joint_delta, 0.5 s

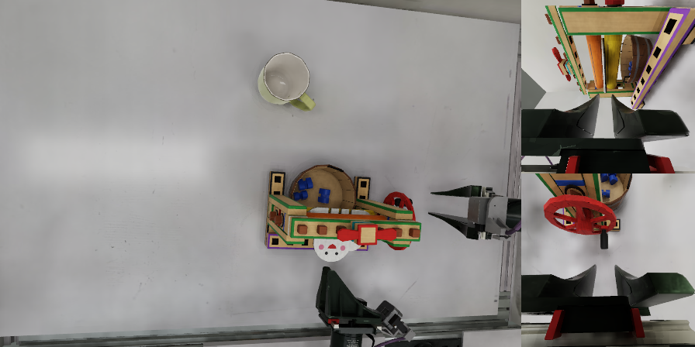R joints -9 115 90 -74 -49 -102, 366 -258 97, 1 76 -65, 100 -2 0, 38. L joints -82 120 52 58 -77 80, 231 -37 117, 100 -7 -5, -5 1 -100, 22. Camera 449 208 702, -5 -17 -98, 4 -99 16

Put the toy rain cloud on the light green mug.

R500500500500500500501 L525526511578519561501
